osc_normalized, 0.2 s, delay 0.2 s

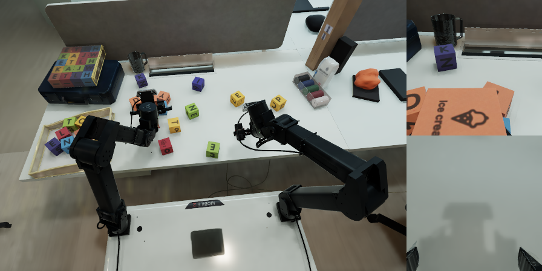R 289 -206 128, 58 4 -81, 9 -100 1, 79. L 486 193 118, 97 8 -23, 8 -100 -1, 43. Camera -193 4 843, 55 -3 -83, -8 -100 -2

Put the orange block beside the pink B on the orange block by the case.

[0.131, 0.167, -0.012, -0.001, 0.024, 0.061, -0.78, 0.158, 0.200, -0.066, -0.001, 0.000, -0.006, 1.00]
